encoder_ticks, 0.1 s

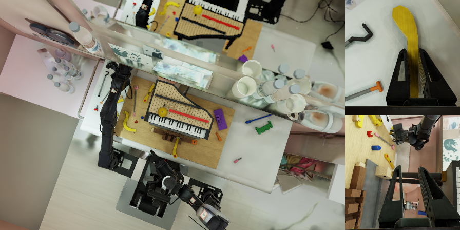R joints 70 95 -62 -19 -12 -80, 181 93 235, 50 83 -24, 22 14 97, 20. L joints 6 142 -128 44 30 -41, 535 469 29, 36 53 -76, 83 -56 0, 13. Camera 329 46 1296, 6 2 -100, 36 -93 0
2848,3134,1337,1827,1912,1137,20,2112,3663,595,2551,2392,1576,13

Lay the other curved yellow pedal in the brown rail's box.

2841,3166,1320,1818,1918,1136,19,2105,3629,580,2583,2386,1564,0
